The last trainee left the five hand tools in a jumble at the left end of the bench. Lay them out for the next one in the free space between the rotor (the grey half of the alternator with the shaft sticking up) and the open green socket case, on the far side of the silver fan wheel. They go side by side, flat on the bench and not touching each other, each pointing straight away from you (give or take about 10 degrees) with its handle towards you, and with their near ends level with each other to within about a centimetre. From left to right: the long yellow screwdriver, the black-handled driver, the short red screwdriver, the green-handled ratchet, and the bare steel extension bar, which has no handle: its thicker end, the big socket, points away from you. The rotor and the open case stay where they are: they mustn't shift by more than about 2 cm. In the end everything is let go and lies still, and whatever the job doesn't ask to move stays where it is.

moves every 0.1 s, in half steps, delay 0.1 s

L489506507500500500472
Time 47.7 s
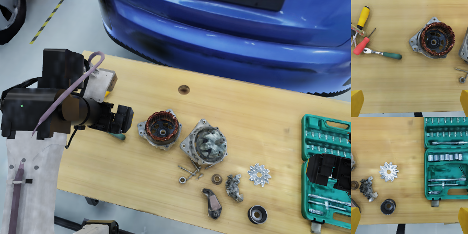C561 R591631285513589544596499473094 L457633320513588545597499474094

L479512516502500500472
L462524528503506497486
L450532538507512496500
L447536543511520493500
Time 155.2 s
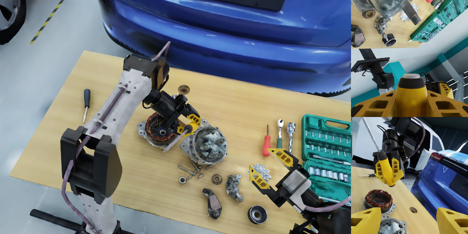C561 R549635292430487570568461562053 L517651316576554463564448556022

R458510480492484508500 L542460448474494496490
R457508484492488508500 L540466457479494497490
R457502484495490505500 L541472458481496499490
R471502491495496505500 L533474469484496496490
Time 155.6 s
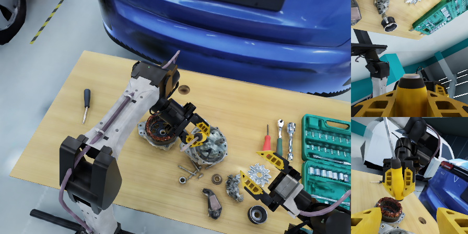C561 R543634289423485562562460568053 L522648307575552458565458563022

R478502502 L531478476490496494490
R481502507 L530480480494496493490
R482498511 L529480478494498493490
R484494510504506501500 L527480478494500493490
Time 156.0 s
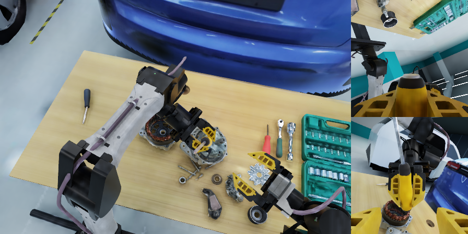C561 R539634289421486560561464571053 L526648304574552458564462566022

R488490509504506501500 L523480484496500491490
R490488511504506501500 L523482486496500491490
R489488513504504501500 L523482486498500490490
R487490514 L525482485498502490490
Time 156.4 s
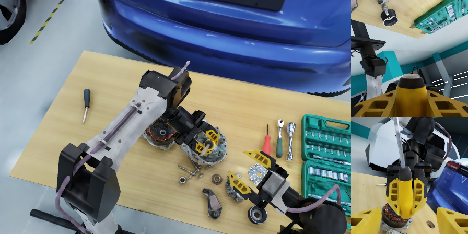C561 R537634290422486561561463570053 L528649302574552457564463567022

R491494513 L521480486498502490490
R494494508 L518478489499502490490
R497494505 L514476492499502490490
R497496505 L514476492499502490490
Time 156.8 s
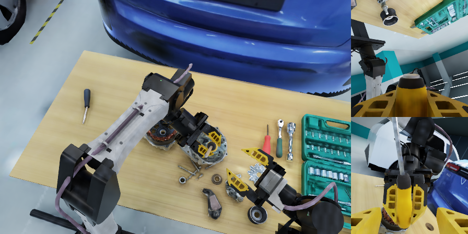C561 R536634291422485561561462570053 L529650302574552457564464568022

R497496503 L514476492501502489490
R497496503 L514476492501502489490
R497496503 L513476493501502489490
R497496503 L513476493501502489490
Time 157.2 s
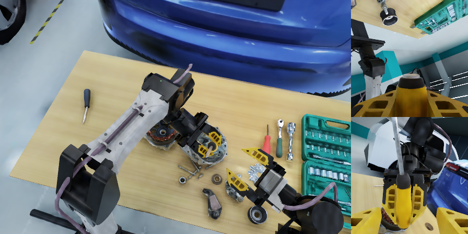C561 R536633291422485561561462569053 L529650301574552457564464568022

R497496503 L513476493501504489490
R497496503 L513476493501504489490
R497496503 L513476495501504489490
R499496502 L515476494501504489490
L515476494501504489490
